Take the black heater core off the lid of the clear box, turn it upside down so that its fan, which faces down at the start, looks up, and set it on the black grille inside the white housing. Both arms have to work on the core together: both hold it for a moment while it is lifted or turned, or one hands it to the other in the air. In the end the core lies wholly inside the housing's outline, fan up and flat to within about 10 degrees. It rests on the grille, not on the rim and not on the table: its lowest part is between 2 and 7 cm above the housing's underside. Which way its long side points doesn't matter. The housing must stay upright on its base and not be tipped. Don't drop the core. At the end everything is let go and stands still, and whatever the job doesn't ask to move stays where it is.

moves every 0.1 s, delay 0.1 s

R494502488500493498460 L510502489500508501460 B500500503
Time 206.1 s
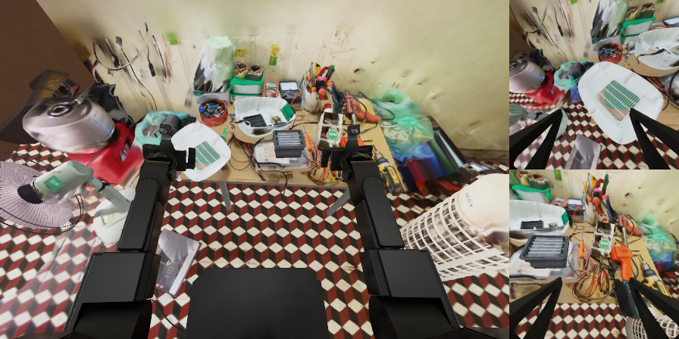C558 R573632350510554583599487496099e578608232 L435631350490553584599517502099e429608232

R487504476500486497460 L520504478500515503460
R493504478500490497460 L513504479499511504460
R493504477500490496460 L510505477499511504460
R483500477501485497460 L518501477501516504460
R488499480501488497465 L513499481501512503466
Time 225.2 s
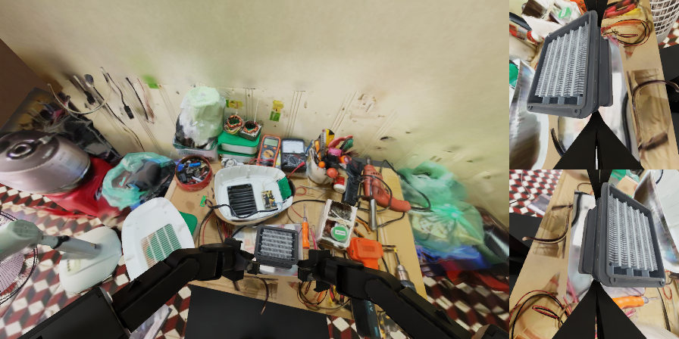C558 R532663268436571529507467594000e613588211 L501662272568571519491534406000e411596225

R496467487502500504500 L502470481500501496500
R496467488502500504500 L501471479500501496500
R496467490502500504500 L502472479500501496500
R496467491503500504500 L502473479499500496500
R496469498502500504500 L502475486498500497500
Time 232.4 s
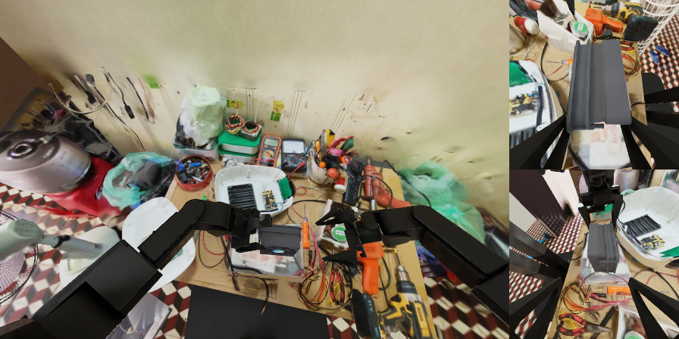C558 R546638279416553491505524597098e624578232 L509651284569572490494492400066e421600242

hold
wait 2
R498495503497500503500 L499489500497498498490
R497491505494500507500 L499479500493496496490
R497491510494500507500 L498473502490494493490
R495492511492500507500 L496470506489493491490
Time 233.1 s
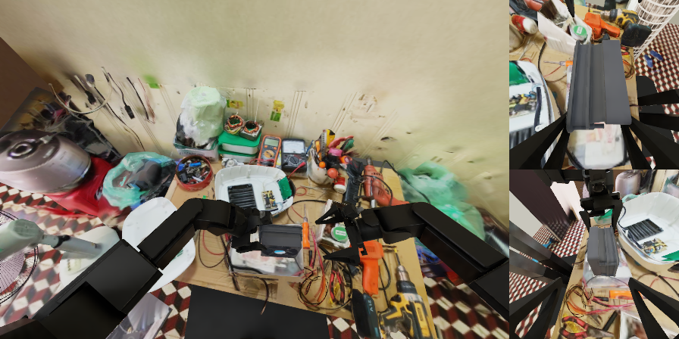C558 R545635280413547488503530595098e624578234 L510647283571570487497484401066e421600242

R492492510493500507500e498497523 L494472505489493491490
R489493510493500507500e497497524 L490476505488493492490
R487492508492499506500 L486479506488492493490
R488494511493499506500 L482483507488492494490
R487495509495500506500 L481488506490494496490
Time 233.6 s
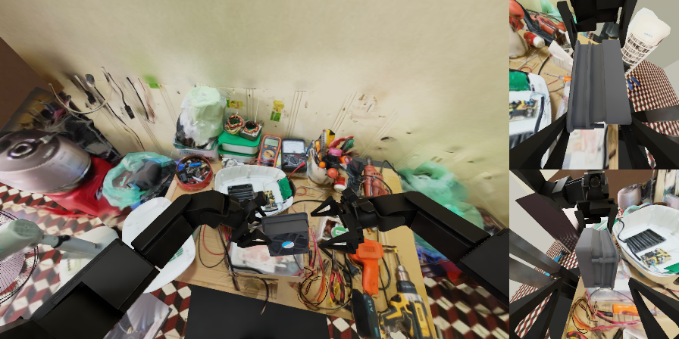C558 R542629285407534483498542591098e623577245 L511634284583552481502462407066e420599241

R485497508495500505500 L484492506494496498490
R486497503496499503500e495498516 L487494504496497499490
R488497505498499503500e497497516 L488493503497497499490
R491496503498499503500 L488492504498498499490
R493498503498500502500 L488491503498498498490
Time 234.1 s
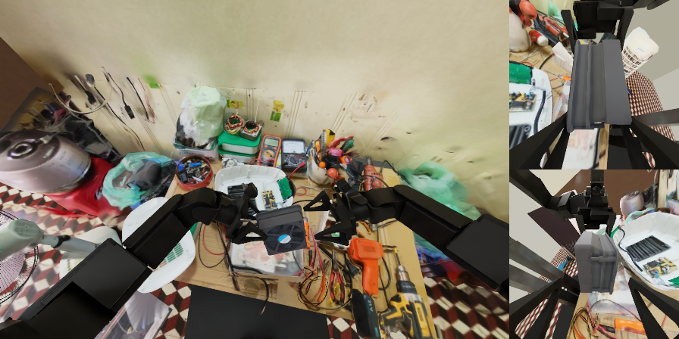C558 R537627289405526481495548588098e621576252 L508631285586547480506452412066e417598241

R492498503498500502500 L489490503498498498490
R491497503498500503500 L490492503
R491498502 L491493503
R492499500e497500506 L492493502
R493500499e498499505 L493493502
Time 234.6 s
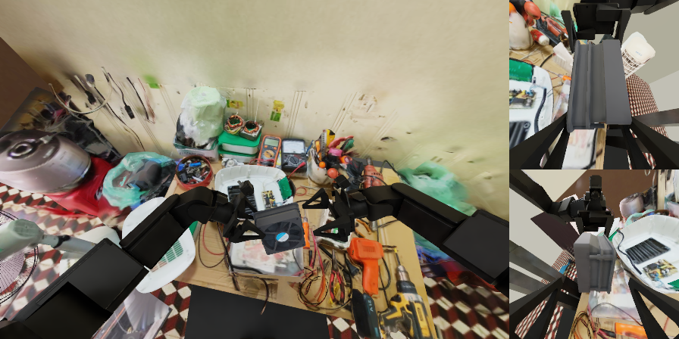C558 R536626290405523481495550586098e620576254 L507630286587545480507449414066e415597241

R496500498 L493493503
R498500499 L493493502
R498500498 L494495502
R498500498 L497496502
R498500498 L499497502
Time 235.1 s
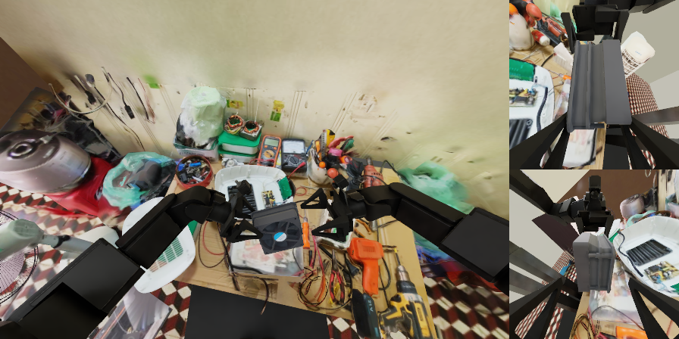C558 R535626291404522481494550586098e620575255 L505629286587545480506450414066e414596241

R498500499 L500498501
R498500499 L499498502
R498499499 L499498502
R498499499 L499499501
R498499499
R498498500
R498499499
R490500497
R484502496
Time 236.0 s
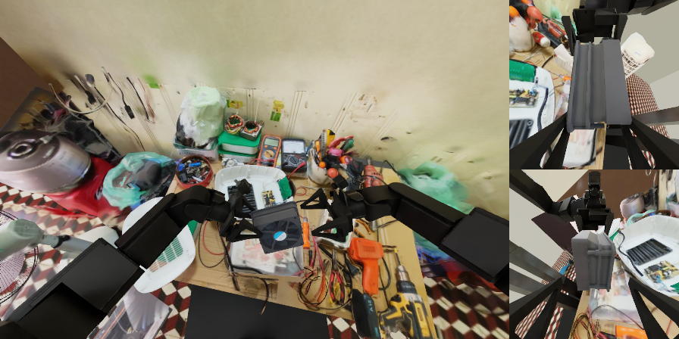C558 R535626291405523481495550586098e619576255 L505629286587545480506450414066e414596241

R484501494
R487502493
R491503494
R491503495499500499500
R491502495
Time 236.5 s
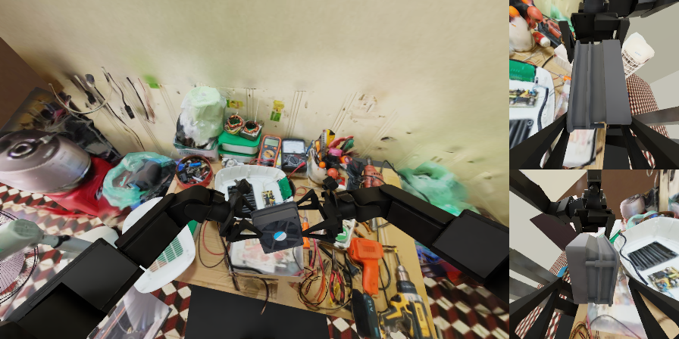C558 R529627290405523481495550587098e617578256 L505629286587545480506450414066e414596241

R492500495
R492501495
R492501495
R493501495
R497500497499500501460
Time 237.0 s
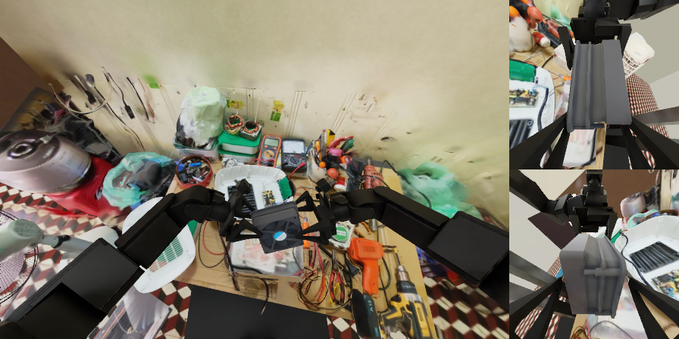C558 R525628289405523481495550587098e616579256 L505629286587545480506450414066e414596241

R499500498499501501460
R500501498499501500460
R501501498499501500460e502497502
R501500499499501500460e502497502
R502500499499500499460
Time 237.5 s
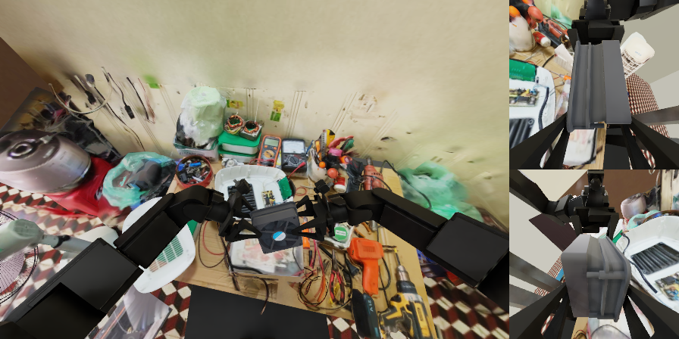C558 R524628288404522481495550586066e615580256 L505629286587545480506450414066e413596241

R503500500
R502500500
R502500500
R502500500
R502500500
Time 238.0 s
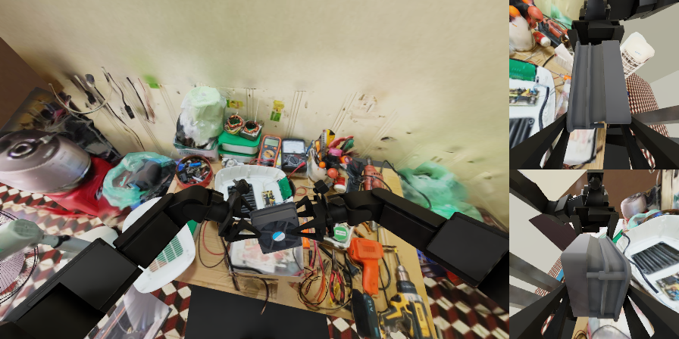C558 R524628288404522481495551586066e615579256 L504629286587545480506450414066e413596241

R502500500
R502500500
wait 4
L500500500499500500531
L500500501499500500531
L500499501500500499527
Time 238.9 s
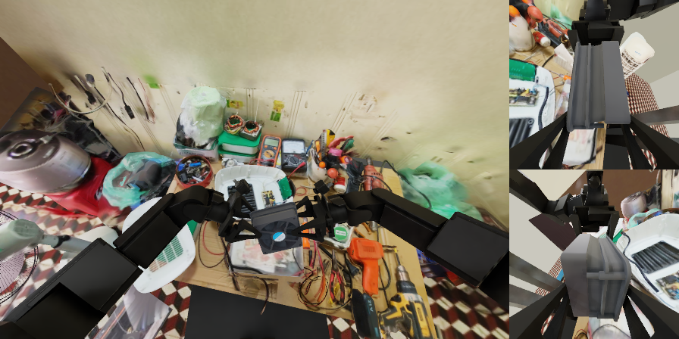C558 R524629287405524481495551586066e616579256 L505628286587545480506450414078e413596241

R497495503 L500502499499500500508
R496495502 L499503498
R496495502 L500503499
R497496502 L500502498
R497496503 L492498500499500500506
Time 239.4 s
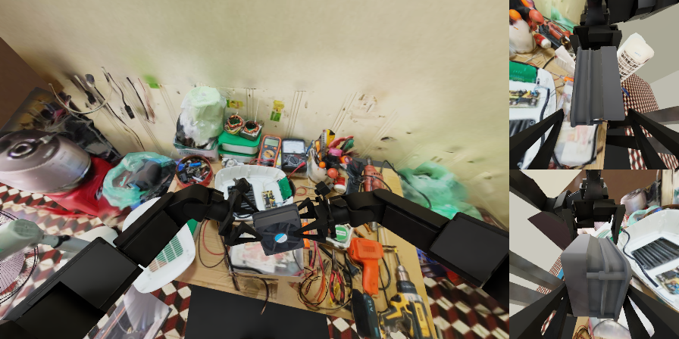C558 R525629287405524481496552586066e616579256 L505628287587545481506450413095e413596241

R497497502 L484493502499499500506
R497498500 L472490505
R496498500 L461486508
R497498500 L468491508502500503500
R496491509494502498490 L473489506503500502500
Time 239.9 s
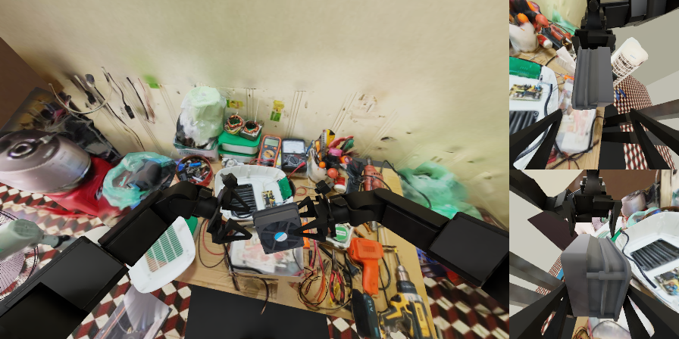C558 R525629288405524481496551586066e616578257 L497624288588543480506448415100e407592241

R495483519487504494490 L474487503
R492479525487503493490 L466489498
R492481526487503492490 L464492495
R488488524486504491490 L468493487
R483490521487502492490 L470496480
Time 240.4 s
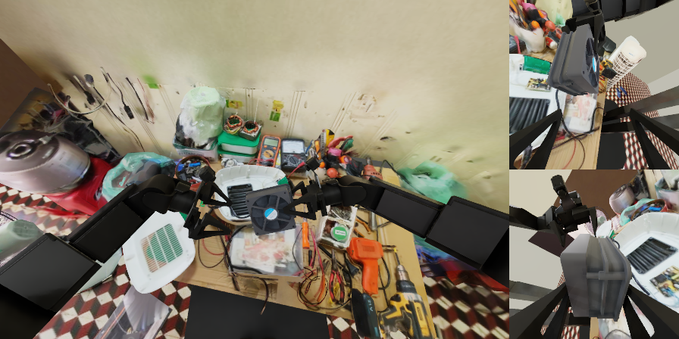C558 R519622300405528485510570571066e615574265 L485619289588543481506450413100e398586240

R486491513492501496490 L478499482
R479491515493501497490 L479500480
R475493518488502495490 L477499476
R479493516492501496490 L478502476
R478493519492502497490 L479504477499501503500
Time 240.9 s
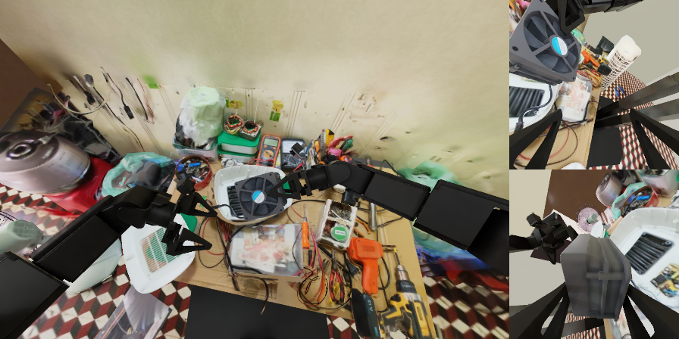C558 R511620309407535485522581555066e610572274 L475618279589542481506450414100e391581232

R478500521487504494490 L482502475
R482500516492502495490 L484504478
R483501516492502496490 L489503488
R486505517488503494490e482502512 L495500498
R487506516491502495490 L495499499
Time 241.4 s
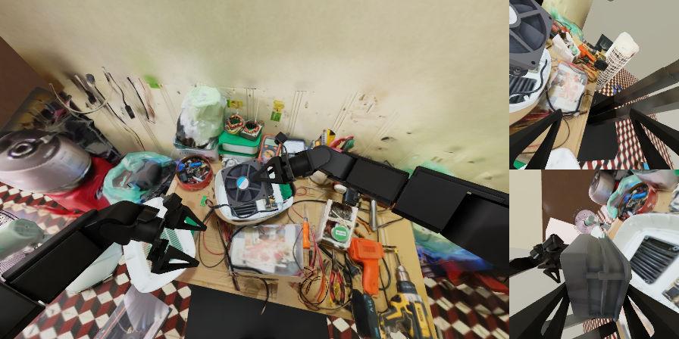C558 R502620317409539484531587537066e603573280 L471619272589542481506449414100e388577225

R488502516492503497490 L495500499
R492502517492504496490 L495500499
R495503517493504496490 L496500499
R495502513494503497490 L498499499
R496503510495503497490
